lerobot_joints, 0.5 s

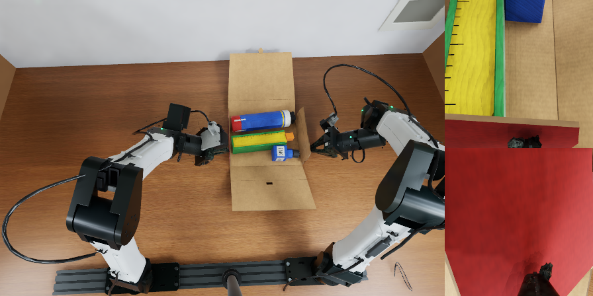R joints -23 116 77 -63 -43 -15, 343 -264 71, 12 69 -72, -16 -70 -70, 0. L joints -17 113 65 -19 54 60, 345 5 72, -1 -84 -54, -100 -1 3, 0. Camera 68 20 797, 37 -1 -93, -4 -100 -1
{"right_j1.pos": -22.5, "right_j2.pos": 116.4, "right_j3.pos": 77.0, "right_j4.pos": -62.7, "right_j5.pos": -42.9, "right_j6.pos": -15.4, "right_grip.pos": 0, "left_j1.pos": -16.6, "left_j2.pos": 113.0, "left_j3.pos": 64.8, "left_j4.pos": -18.8, "left_j5.pos": 54.4, "left_j6.pos": 60.4, "left_grip.pos": 0}

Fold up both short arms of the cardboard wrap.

{"right_j1.pos": -22.1, "right_j2.pos": 114.2, "right_j3.pos": 77.3, "right_j4.pos": -62.7, "right_j5.pos": -44.2, "right_j6.pos": -14.4, "right_grip.pos": 0, "left_j1.pos": -16.8, "left_j2.pos": 112.0, "left_j3.pos": 65.5, "left_j4.pos": -18.2, "left_j5.pos": 53.8, "left_j6.pos": 59.8, "left_grip.pos": 0}
